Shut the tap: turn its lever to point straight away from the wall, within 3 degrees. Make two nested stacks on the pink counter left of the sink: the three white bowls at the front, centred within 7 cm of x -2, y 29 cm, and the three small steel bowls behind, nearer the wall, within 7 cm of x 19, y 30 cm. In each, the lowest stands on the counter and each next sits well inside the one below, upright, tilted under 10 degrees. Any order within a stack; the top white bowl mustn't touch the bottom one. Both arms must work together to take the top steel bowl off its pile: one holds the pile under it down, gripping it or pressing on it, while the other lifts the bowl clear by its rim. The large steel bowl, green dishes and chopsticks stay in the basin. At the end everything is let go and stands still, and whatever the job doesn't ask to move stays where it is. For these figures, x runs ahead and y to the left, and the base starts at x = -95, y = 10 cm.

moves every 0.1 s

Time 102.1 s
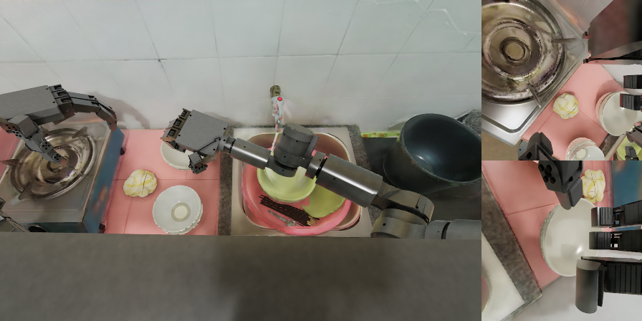C561 R460641334472596505557521421023e575610276 L395620330510594466542527587123e378619267 E500560

done
